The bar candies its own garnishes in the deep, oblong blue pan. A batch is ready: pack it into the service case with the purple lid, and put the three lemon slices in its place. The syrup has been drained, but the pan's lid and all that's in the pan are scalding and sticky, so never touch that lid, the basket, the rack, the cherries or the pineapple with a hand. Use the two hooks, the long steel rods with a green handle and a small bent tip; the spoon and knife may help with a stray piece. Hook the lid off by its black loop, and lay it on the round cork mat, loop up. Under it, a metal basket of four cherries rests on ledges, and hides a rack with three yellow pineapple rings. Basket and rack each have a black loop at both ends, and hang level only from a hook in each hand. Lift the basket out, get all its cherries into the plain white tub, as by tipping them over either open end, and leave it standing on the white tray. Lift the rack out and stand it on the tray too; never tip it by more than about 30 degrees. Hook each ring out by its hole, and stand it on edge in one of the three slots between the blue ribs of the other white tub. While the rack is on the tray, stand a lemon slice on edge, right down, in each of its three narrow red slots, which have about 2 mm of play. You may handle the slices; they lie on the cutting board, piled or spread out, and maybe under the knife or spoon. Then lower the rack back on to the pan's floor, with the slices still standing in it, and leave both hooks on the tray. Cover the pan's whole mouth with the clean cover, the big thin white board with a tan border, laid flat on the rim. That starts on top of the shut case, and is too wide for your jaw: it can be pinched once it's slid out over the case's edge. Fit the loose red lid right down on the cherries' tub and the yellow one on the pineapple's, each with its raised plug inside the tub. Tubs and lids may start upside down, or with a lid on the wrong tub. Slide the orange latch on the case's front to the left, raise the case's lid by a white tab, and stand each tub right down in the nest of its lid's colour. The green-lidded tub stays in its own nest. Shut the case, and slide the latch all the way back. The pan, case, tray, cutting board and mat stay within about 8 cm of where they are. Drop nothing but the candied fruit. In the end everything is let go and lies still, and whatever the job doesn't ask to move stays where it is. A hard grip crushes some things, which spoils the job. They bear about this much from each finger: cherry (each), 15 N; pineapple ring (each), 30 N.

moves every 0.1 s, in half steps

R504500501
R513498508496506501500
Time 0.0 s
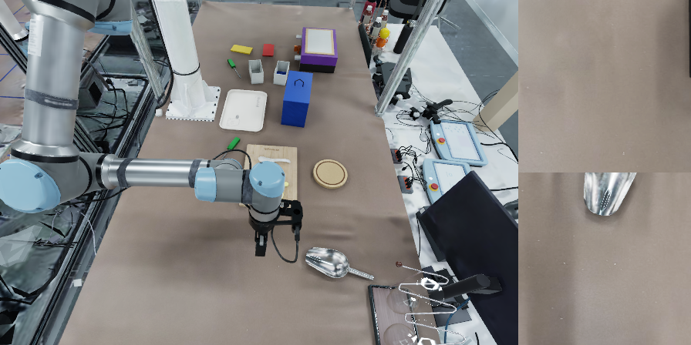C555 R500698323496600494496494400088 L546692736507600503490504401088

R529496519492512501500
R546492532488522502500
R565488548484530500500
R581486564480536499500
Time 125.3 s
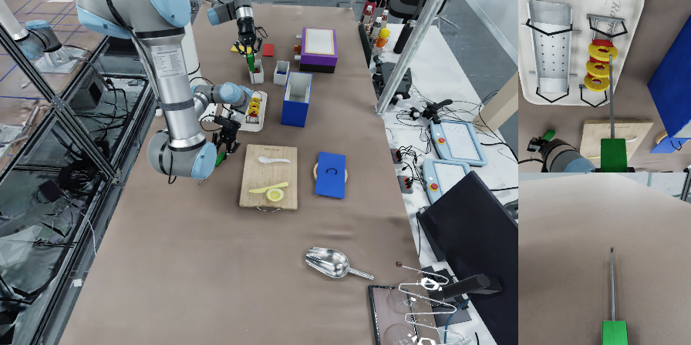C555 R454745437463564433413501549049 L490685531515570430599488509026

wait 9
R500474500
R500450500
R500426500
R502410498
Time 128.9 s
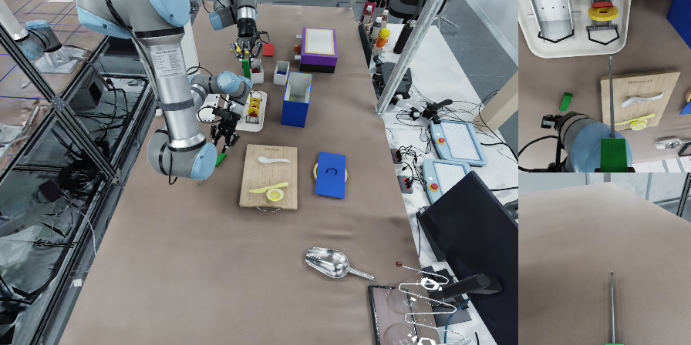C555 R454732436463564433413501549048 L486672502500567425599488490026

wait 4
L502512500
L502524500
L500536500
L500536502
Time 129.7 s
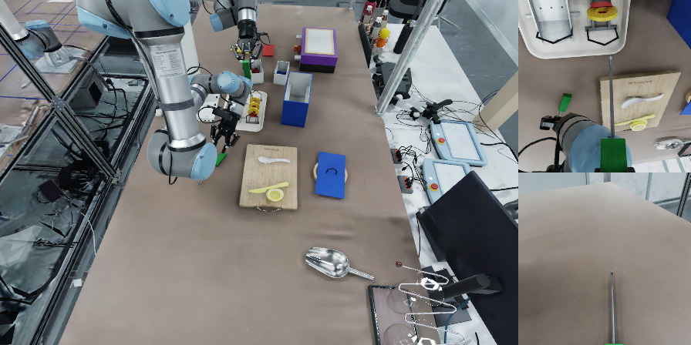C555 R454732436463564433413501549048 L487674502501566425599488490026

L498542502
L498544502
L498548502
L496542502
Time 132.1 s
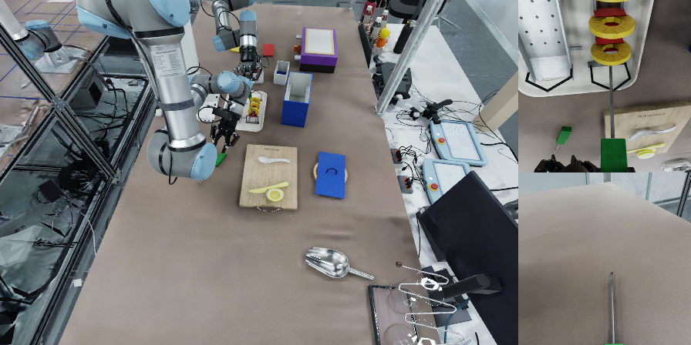C555 R454732436463564433413501549048 L487701503501567425599488490026

L498502516502498500490
L498496516
L500490516504498499490
L500488516
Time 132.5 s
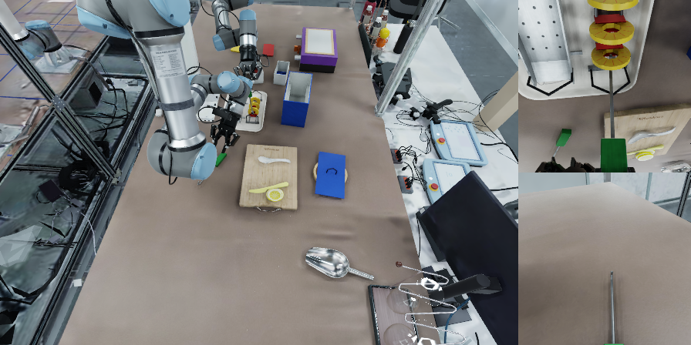C555 R454732436463564433413501549048 L487701505501567426599488491026

L500488516506500499490
L500486516506500499490
L500486512506500499490
L499484508
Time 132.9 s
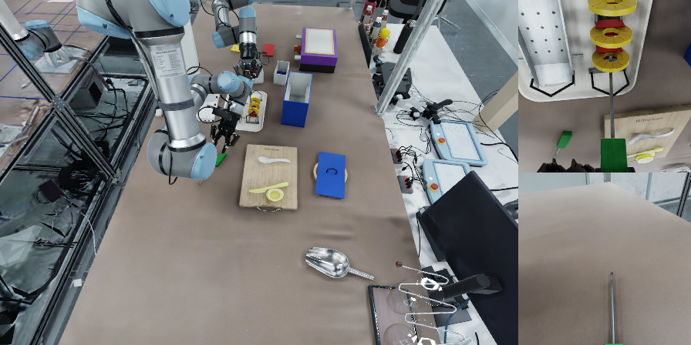C555 R454732436463564433413501549048 L487700506501569427599488491026

L499482504504500499490
L500482500
L499452496506498499490
L499422490508498499490
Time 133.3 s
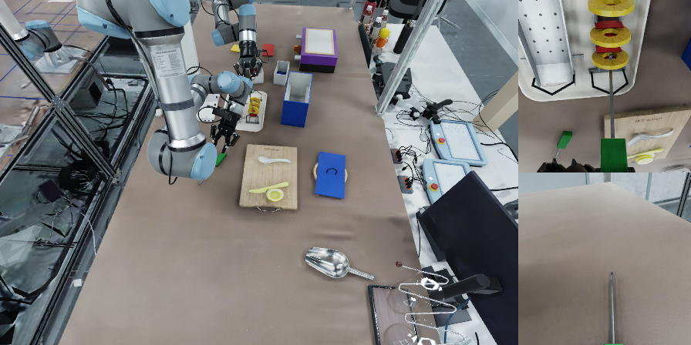C555 R454732436463564433413501549048 L487698507502570429599488490026

L498394488510498499490
L498374486512498498490
L499398490510498499490
L497426494506500499490
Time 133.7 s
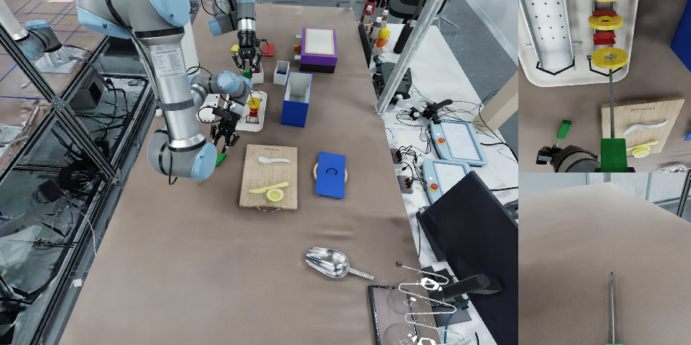C555 R454732436463564433413501549048 L487685505503573432599488491026

L498456498
L498476498
L498488500
L500492500
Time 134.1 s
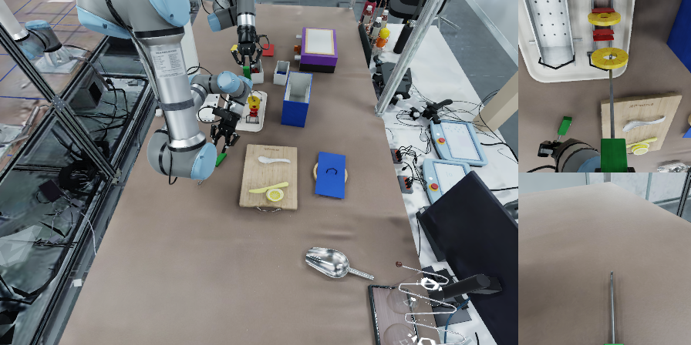C555 R454732436463564433413501549048 L487681505503574433599488491026

L500494500
L500496500
L498496500
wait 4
L507468521
L515438542
L524412563500502498490
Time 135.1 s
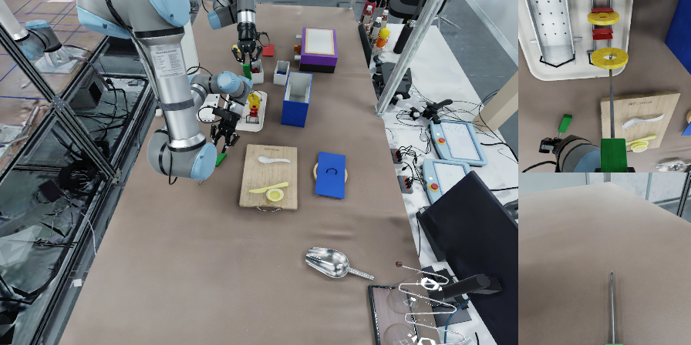C555 R454732436463564433413501549048 L487677506503574433599488490026

L532394577
L535386582
L535382586499504496490
L535380588
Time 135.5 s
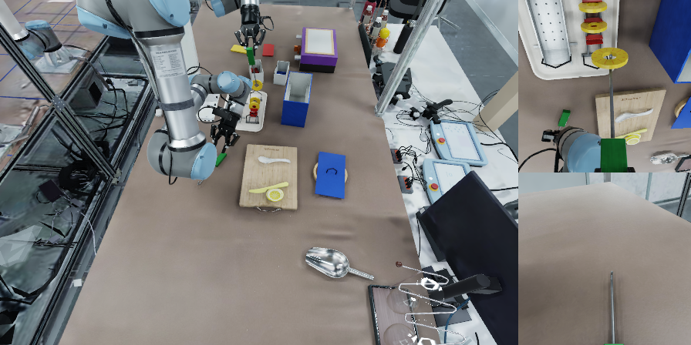C555 R454732436463564433413501549048 L491664516503574432599487489026

L535378588
L527408567
L518438546
L509466527
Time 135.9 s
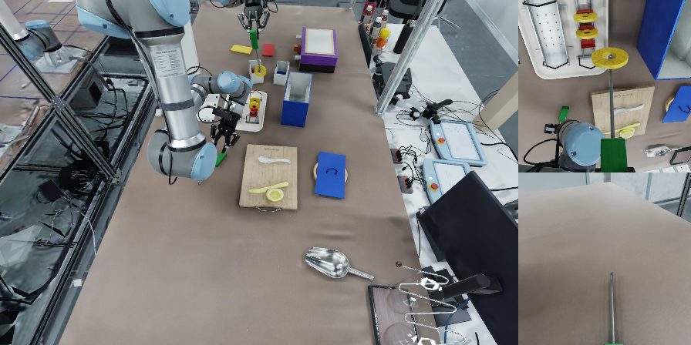C555 R454732436463564433413501549048 L495652524503573432598486488026

L506484515
L503494508
hold
L500506498
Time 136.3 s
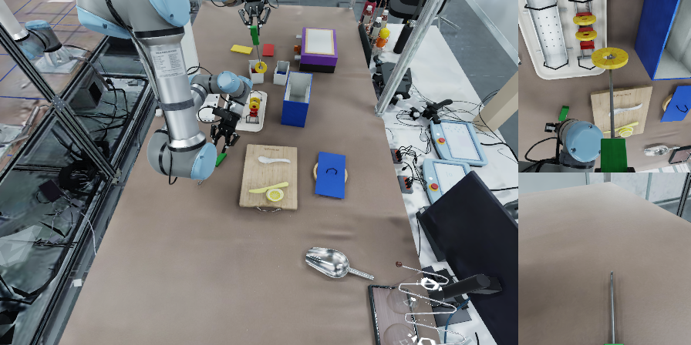C555 R454732436463564433413501549048 L495649526503574432598486488026

L499508494
L499508494
L499508494
L497508494
L497508494
L498506496
